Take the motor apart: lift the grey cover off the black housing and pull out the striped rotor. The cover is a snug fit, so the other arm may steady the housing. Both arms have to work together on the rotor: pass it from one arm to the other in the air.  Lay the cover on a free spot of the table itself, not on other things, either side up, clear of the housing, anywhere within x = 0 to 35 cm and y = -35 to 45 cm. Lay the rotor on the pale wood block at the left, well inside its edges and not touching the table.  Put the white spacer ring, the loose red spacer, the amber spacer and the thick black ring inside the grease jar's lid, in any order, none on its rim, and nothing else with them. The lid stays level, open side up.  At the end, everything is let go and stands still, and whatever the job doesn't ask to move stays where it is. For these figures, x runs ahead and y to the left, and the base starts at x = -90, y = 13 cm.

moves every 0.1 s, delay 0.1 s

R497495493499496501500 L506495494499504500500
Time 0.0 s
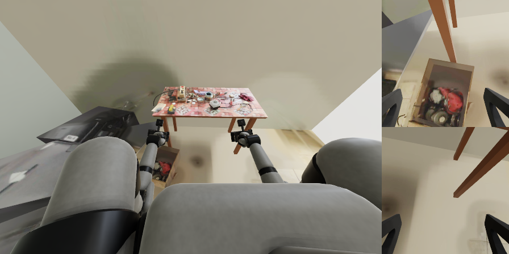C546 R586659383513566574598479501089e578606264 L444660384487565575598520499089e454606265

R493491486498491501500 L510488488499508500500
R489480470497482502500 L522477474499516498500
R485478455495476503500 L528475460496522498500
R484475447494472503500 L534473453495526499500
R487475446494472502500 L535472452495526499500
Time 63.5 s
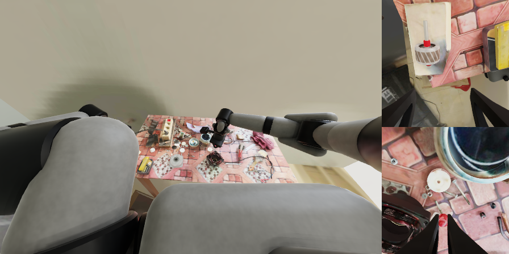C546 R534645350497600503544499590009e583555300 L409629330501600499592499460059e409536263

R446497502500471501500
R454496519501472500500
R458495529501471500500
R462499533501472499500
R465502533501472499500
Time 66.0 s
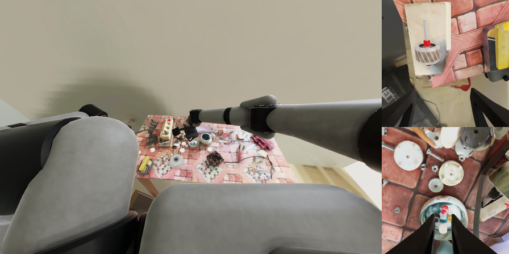C546 R499645364493600498475500597017e553549308 L409629330501600499592499460059e409536263

R504473479
R505483487
R507493495
R507499498
R504501500
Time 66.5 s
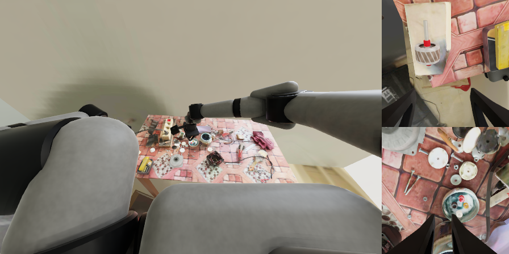C546 R500635357494600498475500597017e560541309 L409629330501600499592499460059e409536263

R503501499
R503500499
hold
hold
hold
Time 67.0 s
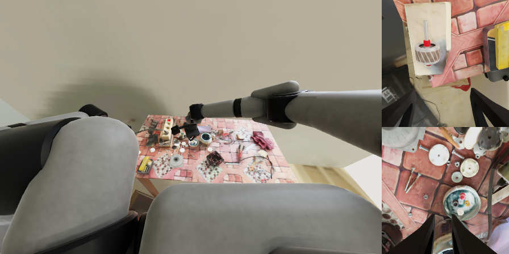C546 R500636357494600498475501597017e561541309 L409629330501600499592499460059e409536263

hold
hold
hold
hold
hold
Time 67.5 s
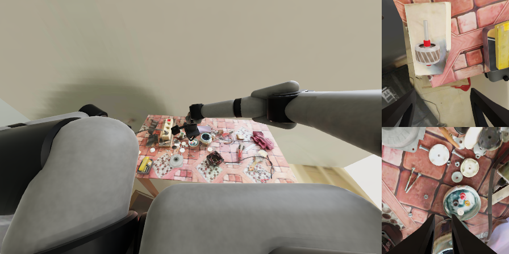C546 R500636356494600498475501597017e561541309 L409629330501600499592499460059e409536263

hold
hold
hold
hold
hold
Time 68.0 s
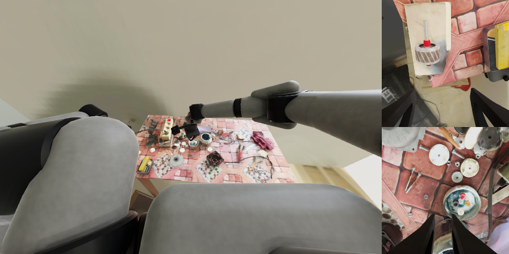C546 R500636356494600498475501597017e561541309 L409629330501600499592499460059e409536263

done
